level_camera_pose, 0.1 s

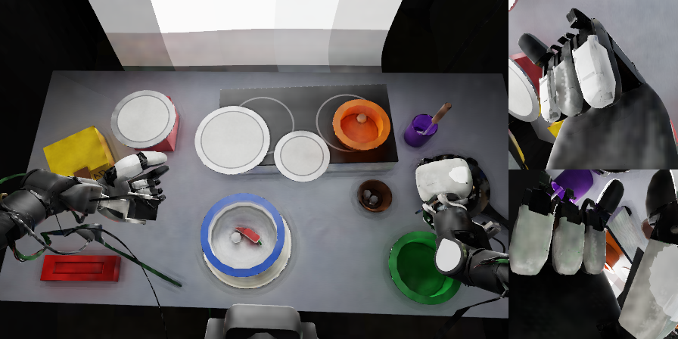R 349 796 230, -22 97 12, -12 9 -99, 27, tips 44 98 66, 46 45 72, 26 75 5, 39 74 -10, 51 73 -28. L -215 726 292, 58 16 80, -9 99 -13, 24, tips 19 -97 76, 19 -46 77, 18 -73 13, 35 -73 3, 51 -72 -7. Camera 870, -3 93 36, 100 4 0
R587699308478597512488509401027t500500500i500500500m500500500r500500500l500500500 L446681323558516580491599487024t500500500i500500500m500500500r500500500l500500500

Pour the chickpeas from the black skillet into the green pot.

R593699307482598511480507402038t500501500 L446681323558516580491599487028t500501500i500499500
